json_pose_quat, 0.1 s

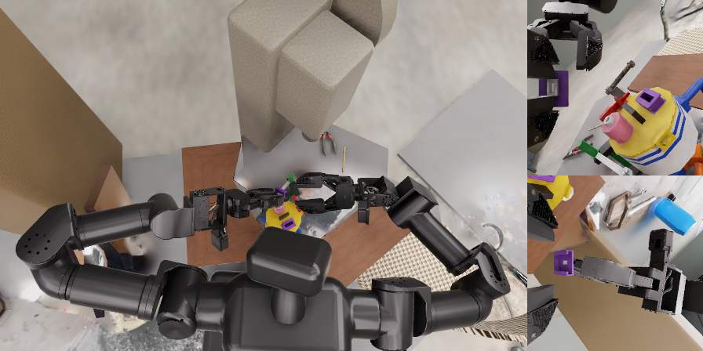R 315 -32 288, -4 98 -21, 69 18 70, 48. L 307 28 287, 34 -80 -49, 49 60 -64, 18. Camera 20 58 1302, 32 1 -95, 6 -100 1
{"right": {"position": [0.315, -0.032, 0.288], "rotation": [0.247, -0.278, -0.727, -0.577], "gripper": 0.048}, "left": {"position": [0.307, 0.028, 0.287], "rotation": [0.273, 0.150, 0.851, -0.422], "gripper": 0.018}}

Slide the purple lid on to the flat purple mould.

{"right": {"position": [0.312, -0.050, 0.277], "rotation": [0.259, -0.325, -0.721, -0.555], "gripper": 0.049}, "left": {"position": [0.300, 0.030, 0.280], "rotation": [0.247, 0.118, 0.875, -0.400], "gripper": 0.000}}
